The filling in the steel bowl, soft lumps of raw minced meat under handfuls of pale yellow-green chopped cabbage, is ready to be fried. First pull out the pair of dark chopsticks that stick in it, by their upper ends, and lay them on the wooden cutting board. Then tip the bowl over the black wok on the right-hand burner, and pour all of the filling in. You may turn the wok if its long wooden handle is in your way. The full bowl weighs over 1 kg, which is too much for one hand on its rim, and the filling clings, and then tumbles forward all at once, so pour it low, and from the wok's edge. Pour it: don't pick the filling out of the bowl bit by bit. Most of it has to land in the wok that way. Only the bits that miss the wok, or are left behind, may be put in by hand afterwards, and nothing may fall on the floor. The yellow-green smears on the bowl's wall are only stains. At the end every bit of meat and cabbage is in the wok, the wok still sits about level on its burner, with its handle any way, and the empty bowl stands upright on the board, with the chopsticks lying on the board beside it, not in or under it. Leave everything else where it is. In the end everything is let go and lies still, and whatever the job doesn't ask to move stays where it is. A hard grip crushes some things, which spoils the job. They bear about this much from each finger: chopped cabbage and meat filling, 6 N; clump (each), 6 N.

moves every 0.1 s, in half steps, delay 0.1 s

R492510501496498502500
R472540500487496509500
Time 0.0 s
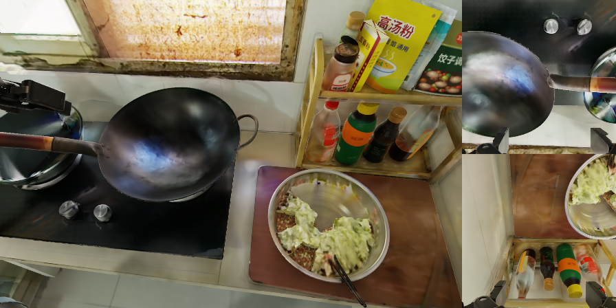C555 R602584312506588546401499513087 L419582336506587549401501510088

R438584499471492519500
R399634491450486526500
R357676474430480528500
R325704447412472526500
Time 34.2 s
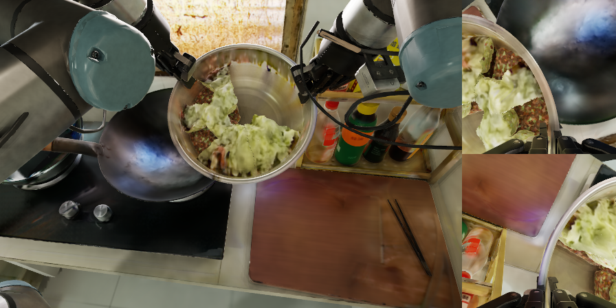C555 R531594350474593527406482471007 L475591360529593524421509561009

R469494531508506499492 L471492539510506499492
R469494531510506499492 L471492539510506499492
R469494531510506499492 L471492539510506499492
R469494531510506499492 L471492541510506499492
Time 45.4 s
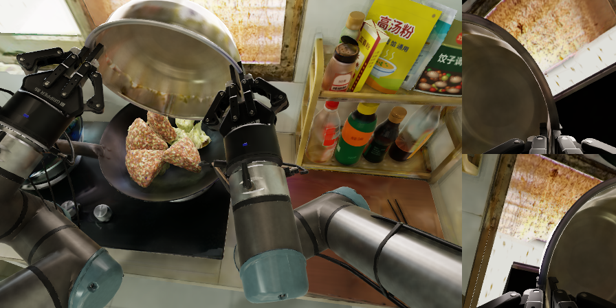C555 R501570344488484598405530493007 L446562351543486589423442528008

R541498484457502508492 L547494506457504508492
R543500484457502508492 L547496504457504508492
R541500484457502508492 L547496504458504508492
R541502484457502508492 L546500502457504508492
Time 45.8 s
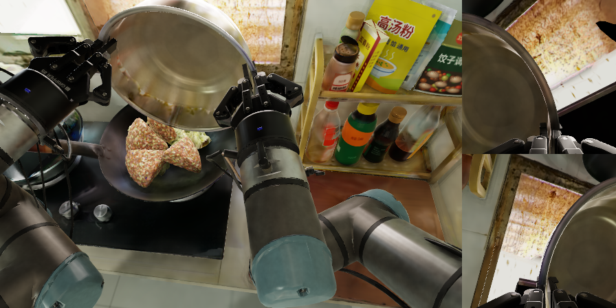C555 R506570343490502599404525490007 L451561352544504590426446539008

R543504482457502508492 L546502502457502508492
R541504482457502508492 L546502500456502506492
R543504482457500508492 L546504498456502506492
R543506482457500510492 L548506498456502506492
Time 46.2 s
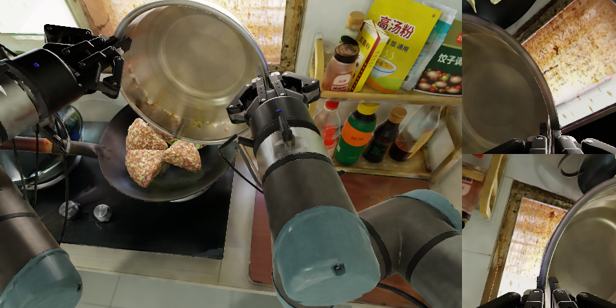C555 R512571341491522597403519486007 L457562353545524586428453551008

R543506482457500510492 L548508496458502508492
R542508480457500510492 L548508496458500508492
R542508480459500510492 L548512494458500508492
R542508480458500508492 L548512494457500508492
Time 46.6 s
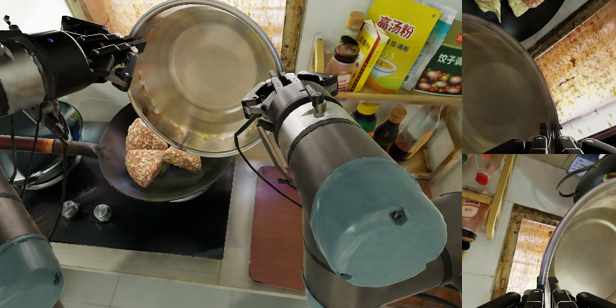C555 R517572340490539591402513483007 L463564353544541580429460559008

R533506483468500507492 L538510495466500505492
R533506483468500507492 L538512493466500505492
R533508483466498507492 L537514491466500505492
R535512483464498507492 L539518489464498505492
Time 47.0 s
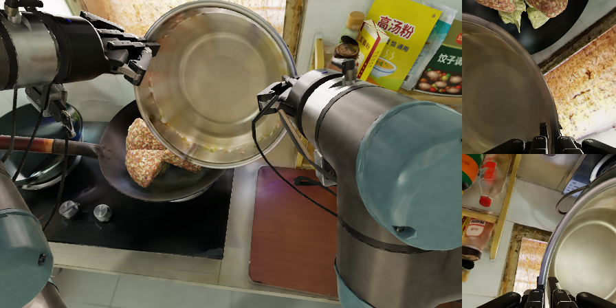C555 R521574338489551585402508482007 L467566352542553574430467564008

R529510485470498507492 L533514489470498505492
R529512485470496507492 L531518487470496505492
R529514485470494507492 L531522485470496505492
R531518485468494505492 L533526485466494505492
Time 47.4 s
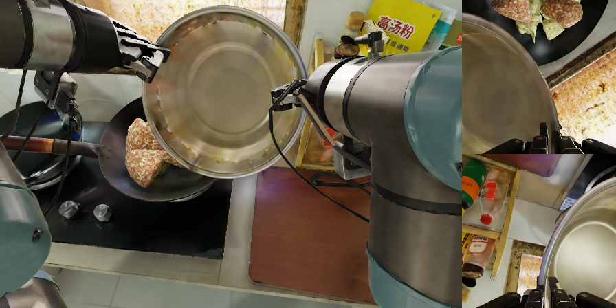C555 R525575336486562577402503480007 L471568351540563566430474567008

R529516487470494505492 L529524485470496505492
R527518488470494505492 L529526483470494503492
R527520488470492505492 L527528482470494503492
R527522488468492505492 L526530480468492503492
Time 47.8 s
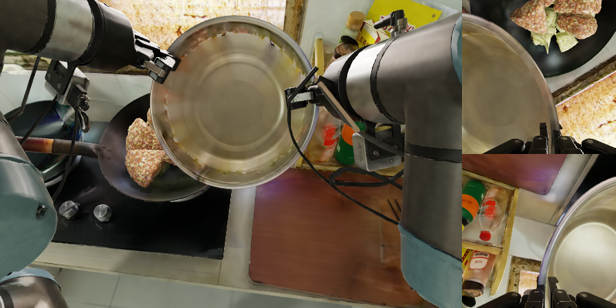C555 R529578335483571568402498478007 L474572349537572558429482568008

R527524490470492505492 L526530480468492503492
R527526490470492505492 L526532480468492503492
R527526490470492505492 L526532478470492503492
R525526490470490503492 L524534478470490503492
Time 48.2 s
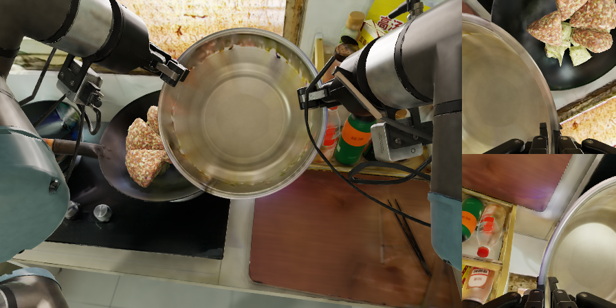C555 R532581333480579558403493475007 L477576347534580549427490568008

R525528490470490503492 L524534476470490503492
R521522490476492502492 L520528480476492502492
R519522490478492502492 L520528480476492500492
R519522490478492502492 L518528478478492500492
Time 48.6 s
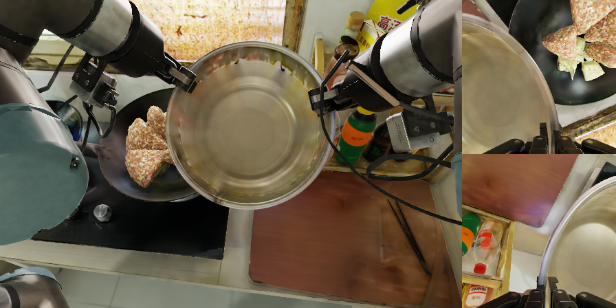C555 R535585332477585547404489473007 L480580344532586540425497566008

R519524490476490502492 L520530476476492500492
R521526492476490502492 L520532476476490500492
R521526492476490502492 L520532476476492500492
R521526492476490502492 L520532476476490500492
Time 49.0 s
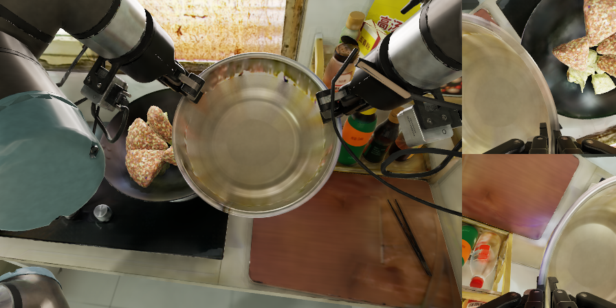C555 R537588331475589537406486471007 L482584342530590533422503563008

R519528492478490500492 L520532474478490500492
R519528492478490500492 L520534474478490500492
R519528490478490500492 L520534472478490500492
R521528490478490500492 L520534472478490500492
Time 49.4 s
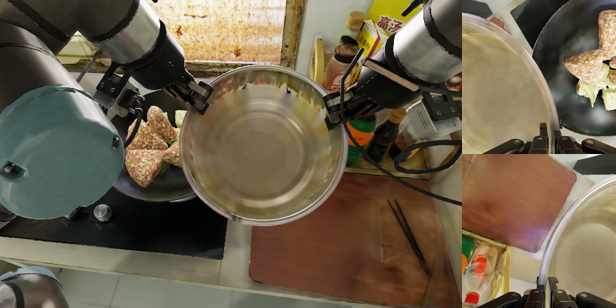C555 R540591330473592527407482468007 L484589339528593525420509559008

R517524492482490500492 L518528476482492500492
R517524492482490500492 L518528476482492498492
R517524492484490499492 L518530476482492498492
R517526492482490500492 L518532474482490498492
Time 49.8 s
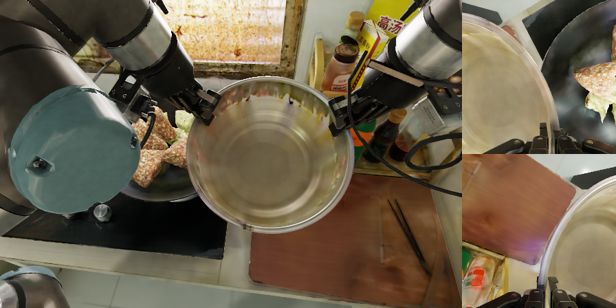C555 R542595329472594518408479466007 L486593336528594518418514555008

R517528492482490500492 L518536472482490498492
R519530492482490498492 L520536472482490498492
R519530492482490498492 L520536472482490498492
R516524495486492499492 L516530477484492499492
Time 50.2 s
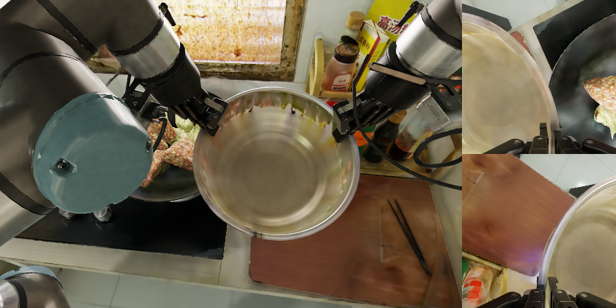C555 R544598328472596509409477464007 L488597333528595512415518550008

R516526495488490499492 L516530477486492499492
R516526495490490499492 L518530476488492499492
R518528494490490499492 L518532474490490499492
R518530494490490499492 L520534474490490497492
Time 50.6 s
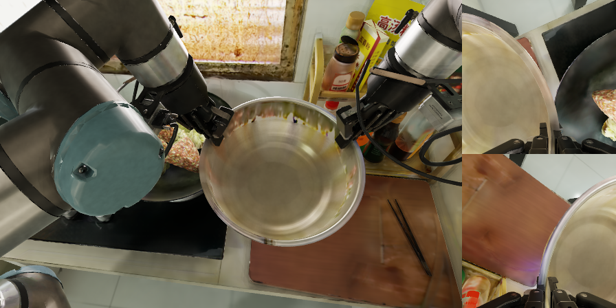C555 R546602327472596502411475462007 L490601330528596507414522546008

R520530494490490497492 L522536474490490497492
R520532494490490497492 L522536474490490497492
R520532494490488497492 L522536474490490497492
R518530494490490499492 L520534474490490497492
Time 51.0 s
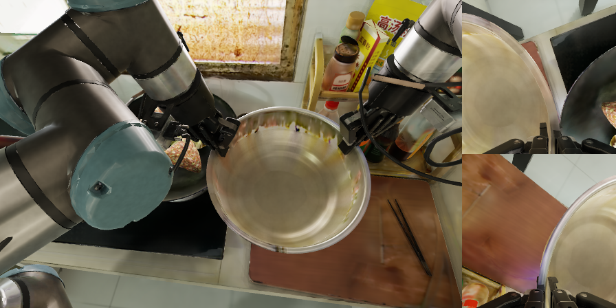C555 R549606326473596497412474460007 L492605327528596504412524541008

R518532496494490499492 L520534476492490499492
R518534496496490500492 L520534478496490498492
R518536498498490500492 L520536478498490500492
R518538498498490500492 L520538478500490500492
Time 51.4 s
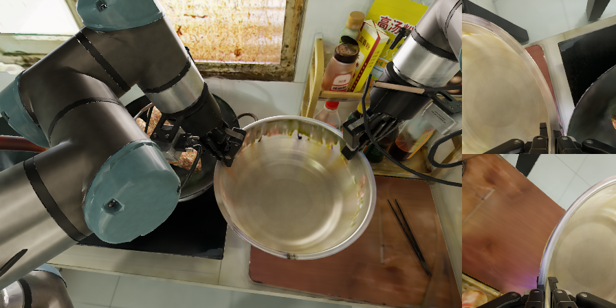C555 R551609326474596493414473457007 L494609324529596502411526536008

R518540498500490500492 L520538478500490500492
R518540498500490500492 L520538478500490498492
R518540498500488500492 L520538478500490498492
R516540499500490500492 L520536478500490498492
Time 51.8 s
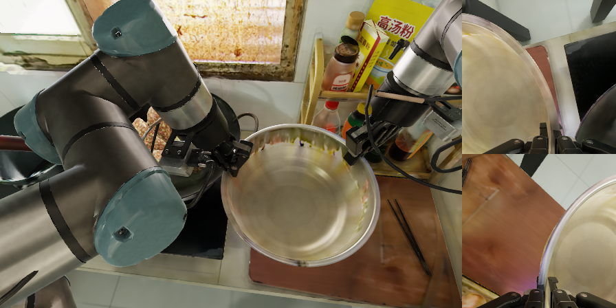C555 R553614326474596491416473454007 L497614321528596502409526532008

R516540499500490500492 L520536480500490500492
R516540499500490500492 L520538480500490500492
R514542499500490500492 L518538480500490500492
R514542499500490500492 L518540480502490500492
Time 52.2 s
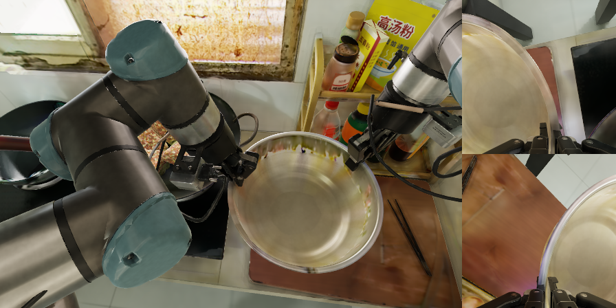C555 R555619326475596490418473450007 L499620318528596503408526528008

R514544499500490500492 L518540480502490498492
R514544499500490500492 L519540482502490498492
R514544499500490500492 L519540482502492498492
R514542499500490500492 L519538482500492500492
